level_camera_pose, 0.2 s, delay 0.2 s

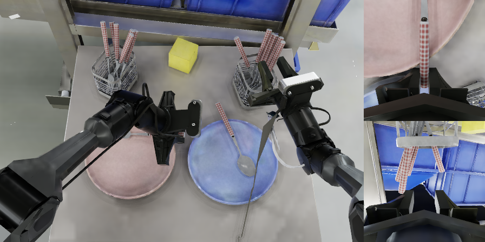R 221 686 476, -29 3 96, -96 -1 -29, 32. L 21 816 365, 42 89 16, 7 -21 98, 11. Camera 860, 3 90 44, 100 -3 0
R555672369471503596404499471032 L505704341542589516507479598011

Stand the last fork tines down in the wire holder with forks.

R553666361473515595404503472032 L505695342550585516503479598000
